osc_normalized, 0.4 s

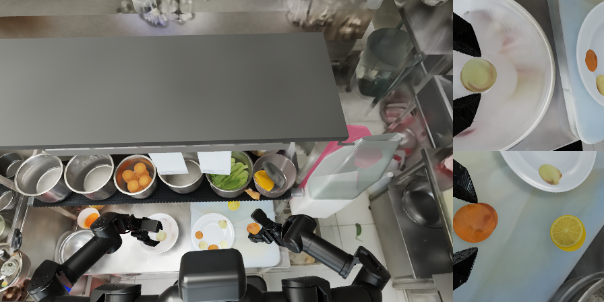R 319 -182 36, 31 32 -90, 71 -71 -1, 62. L 305 264 16, -7 -40 -92, -98 18 0, 52. Camera 41 -37 1411, 45 -2 -90, -3 -100 0

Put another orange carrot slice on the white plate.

[0.002, 0.004, -0.010, 0.000, 0.000, 0.000, -0.28, 0.000, -0.006, -0.011, 0.000, 0.000, 0.000, -0.08]
